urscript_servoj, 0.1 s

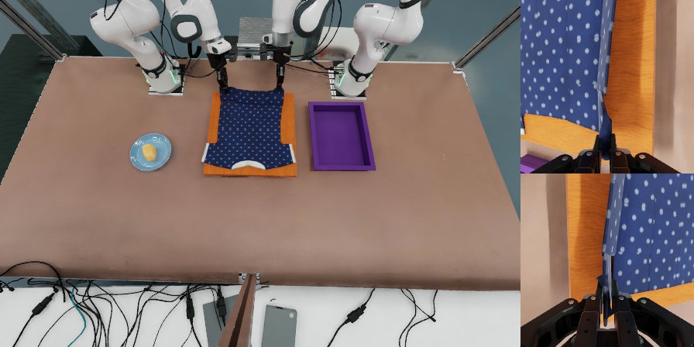R joints 27 -21 51 -167 -31 168 15, 139 -149 126, 39 17 -90, 92 0 40, 13. L joints -19 -15 -62 -151 19 145 -8, 142 107 156, 40 0 -92, -92 0 -40, 11. Camera 838 29 932, -32 -1 -95, -2 100 0
servoj([0.4641, -0.3583, 0.8904, -2.9159, -0.5340, 2.9401, 0.2643]) # right
rq_move(218) # right
servoj([-0.3282, -0.2639, -1.0823, -2.6344, 0.3310, 2.5270, -0.1360]) # left
rq_move(222) # left

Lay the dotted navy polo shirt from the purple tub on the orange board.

servoj([0.4669, -0.3663, 0.8881, -2.9205, -0.5348, 2.9411, 0.2635]) # right
rq_move(255) # right
servoj([-0.3304, -0.2626, -1.0806, -2.6345, 0.3298, 2.5239, -0.1345]) # left
rq_move(254) # left
